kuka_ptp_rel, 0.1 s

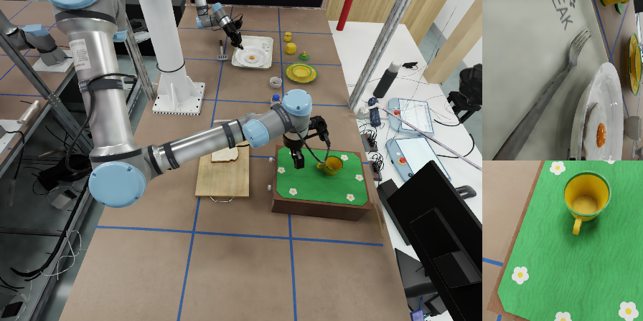R joints 76 -81 102 -81 136 17, 572 -584 259, 16 12 -98, 24 -97 -8, 87. L joints -11 -77 -77 -209 -65 -119, 331 477 45, 57 -60 -56, 38 -41 83, 7. Camera 400 -1124 1003, -2 57 -82, 100 5 0

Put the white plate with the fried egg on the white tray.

L: PTP_REL {A1 0.03, A2 0.01, A3 -0.05, A4 0.02, A5 0.04, A6 0.02}
L: GRIP(0.2)
